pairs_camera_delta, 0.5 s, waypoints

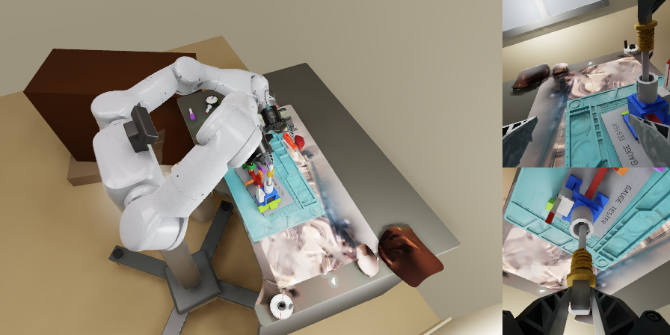R 65 0 1086, 43 70 57, 52 -71 48, 15. L 123 -85 1211, 38 91 -18, -92 39 3, 82. Camera 1118, 0 -57 -82

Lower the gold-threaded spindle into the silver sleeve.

R: position x=-1 y=+8 z=+9 rotation rx=-0.2 ry=-0.1 rz=+0.2 grip=-15 | L: position x=+0 y=+0 z=+0 grip=+1
